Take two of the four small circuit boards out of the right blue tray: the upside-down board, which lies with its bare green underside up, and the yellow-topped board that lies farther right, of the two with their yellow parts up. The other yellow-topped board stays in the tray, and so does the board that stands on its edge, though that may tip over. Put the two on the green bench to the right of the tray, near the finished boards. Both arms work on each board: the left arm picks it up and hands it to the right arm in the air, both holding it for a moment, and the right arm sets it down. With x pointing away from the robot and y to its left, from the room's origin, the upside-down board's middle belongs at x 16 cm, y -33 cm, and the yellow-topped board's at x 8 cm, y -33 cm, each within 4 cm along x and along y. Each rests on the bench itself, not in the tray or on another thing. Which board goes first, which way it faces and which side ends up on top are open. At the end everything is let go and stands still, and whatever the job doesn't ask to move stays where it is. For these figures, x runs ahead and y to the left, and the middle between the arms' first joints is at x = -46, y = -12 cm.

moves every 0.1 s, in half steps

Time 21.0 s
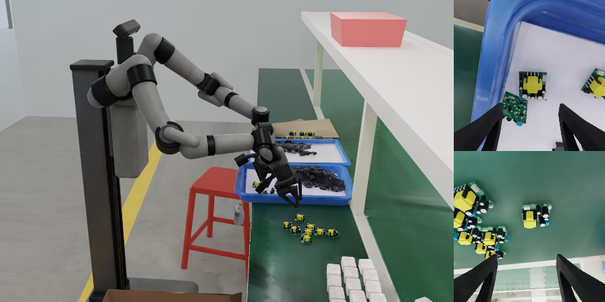C521 R559695642545588486529501596056e455636633 L533699688499600499479501598052e481623756

R493492491 L500506500
R491496491 L500506500
R491496489 L500506500e502492496
R491496489 L500506498e502492496
R493496489
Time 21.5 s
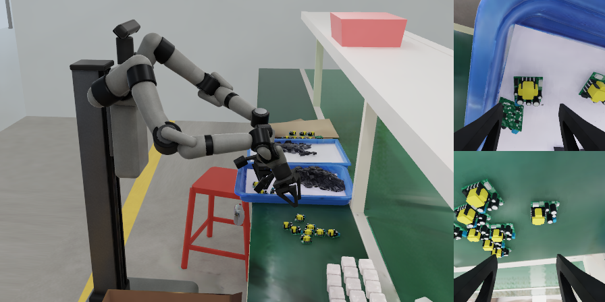C521 R557694639545588485529501596056e454635631 L533701689499600501479499598052e481622756

R493496491 L503496494
R493498495 L502498496
R496498498
R496500500
hold
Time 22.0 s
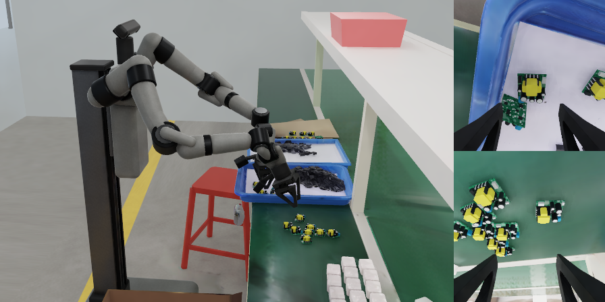C521 R557693638545588485529501596056e453635630 L533700688499600499479500598052e481622756

hold
hold
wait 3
L498510502
L494518503500502500500
L492528505502504500500
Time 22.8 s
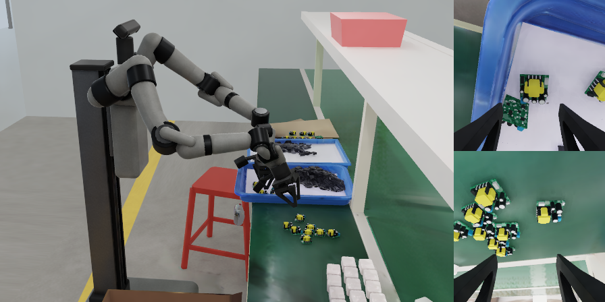C521 R556693638545588485529501596056e453635630 L533701688500600498480501598052e481622755

L493536507502506500500
L492536505
L494532505
L496524502
L496520500
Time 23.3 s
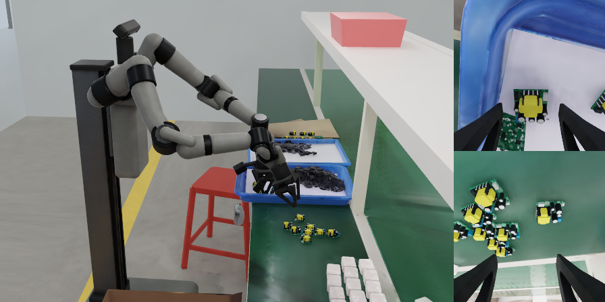C521 R556693638545588485529501596056e453635630 L532707688500600499482501598052e481624754

L498514502
L498510502
L498508502502500500469
L498508502502500500469
L498506502500500500481
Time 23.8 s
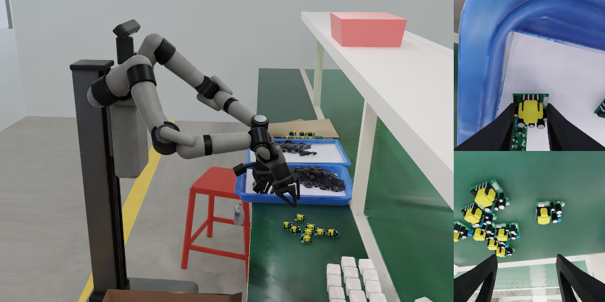C521 R556693638545588485529501596056e453635630 L532708688500600499482501598029e481625753

L499506506500500500492
L498506504500500500492
L498506504502498500492
L498504504
L498502504
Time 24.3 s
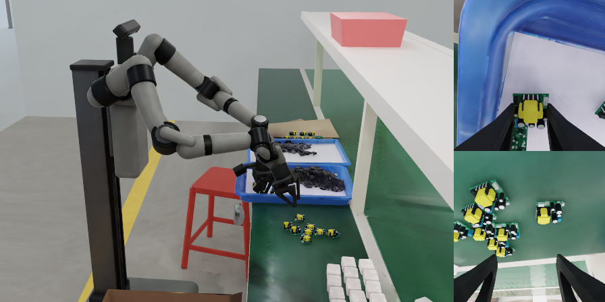C521 R556693638545588485529501596056e453635630 L532709688500600499482501598029e481625753

L498496502
L498490502
L500480502494494501490
L500472502488486499490
L502468504480478498490
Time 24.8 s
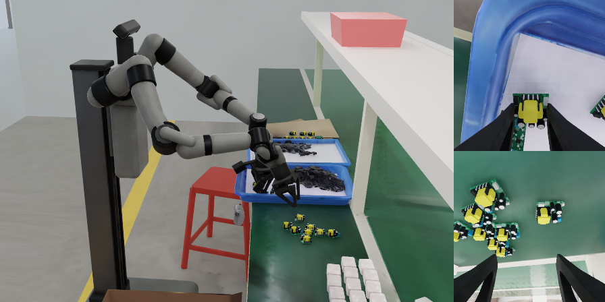C521 R556693638545588485529501596056e453635630 L531705687500600493476507597029e480625759

L502470504474474499490
L503470506472472501490
L499476508472470503490
R492488501510498499500 L499474506472472503490
R484476504518496498500 L498472504470472503490
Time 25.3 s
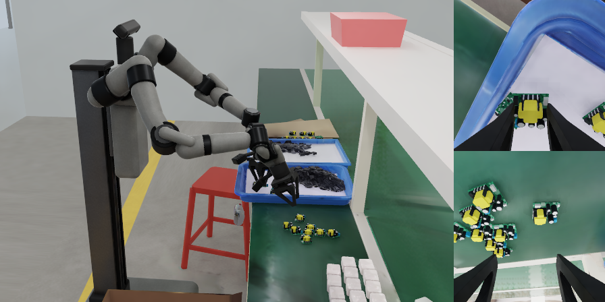C521 R555692639545589490527497596056e452635629 L531699688503595469454529584029e477627773

R474466503528494497500 L500470504470472505490
R466462504534494498500 L499472506471472507490
R459464508536494498500 L499472506471474509490
R455468513536494496500 L497472506471474509490
R452474519536492498500 L497472506471474511490
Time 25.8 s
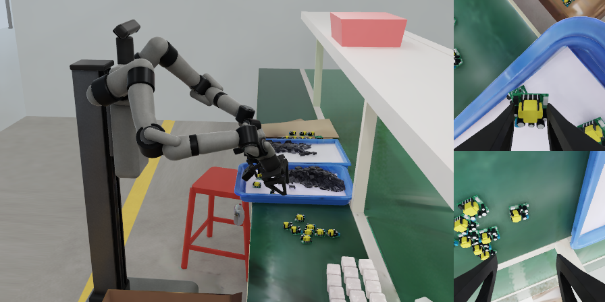C521 R546682643547586519521468592056e443634621 L530692689506585447434543561029e471629784

R448480522536492498500 L495472507469476511490
R450480525536494498500 L495472507469476513490
R453482529536494498500 L493474509469478515490
R455486531536494498500e459530492 L493474509469478515490
R455488535536494496500e460534498 L493474509469480515490
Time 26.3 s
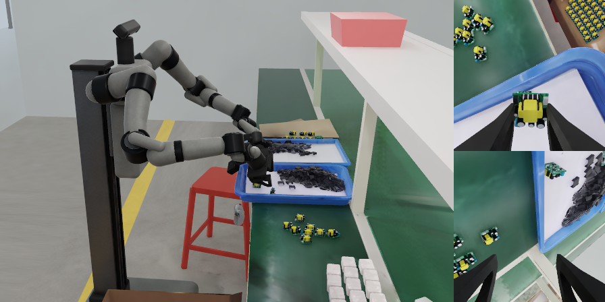C521 R536677650547576545515443581056e433636616 L529686690509570429420547537029e466632791

R454494543538492498500 L489474507470480517490
R455498547538492498500 L489474509470482517490
R462494544536494498500 L489474509470484519490
R465492548536494498500 L491476511468484520490
R467496552538492498500 L489474509468486520490
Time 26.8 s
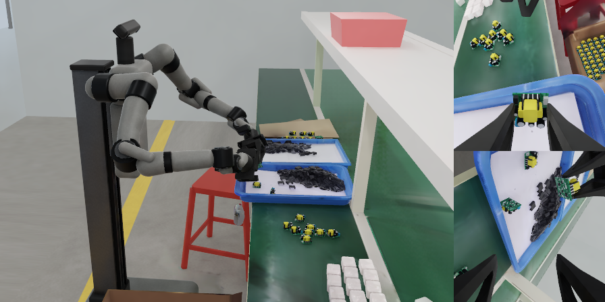C521 R524675663543555572508418557056e425645617 L526680693512549414408538509029e458636797

R472494553538492496500 L485476510468486522490
R478496557538494496500 L485474510468488522490
R482496556538494496500e491556543 L487476509468490520490
R490498535524496497500e496542535 L492484505481494512490
R495498529522498498500 L492486503483494512490
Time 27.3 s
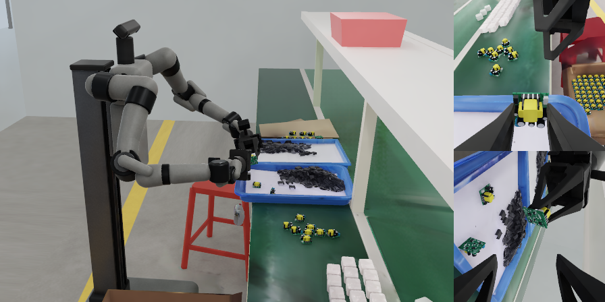C521 R518675677538531587503406533056e423655625 L523677695513531406403523494029e453640800

R498500522524500497500 L494478501477494514490
R499498528526498497500 L492482503477496514490
R499506524522498500500 L494490501481496514490
R500504520520498500500 L496488498483498512490
R500502516520498500500 L498488498485498510490
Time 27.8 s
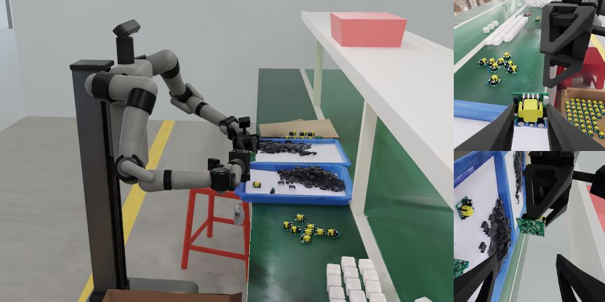C521 R518674683536515592500401515056e424661631 L521674696515517402401510487029e450642801

R499502512516498500500 L498490498487500509490
R501502510512498499500 L498490496489500507490
R503502510512498499500 L499490494489500507490
R503502510514500501500 L499490492487502507490
R501502512516500500500 L499490492485502508490
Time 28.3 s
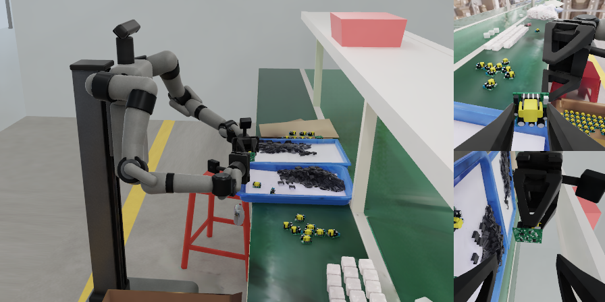C521 R517674685534504594500400505056e425663635 L521674695515509401401502485029e449645800

R501500508512498499500 L501490494488500505490
R502504502 L499490494494502503490
R504502500 L502490496
R504500498 L502490498
R504500498 L502490498
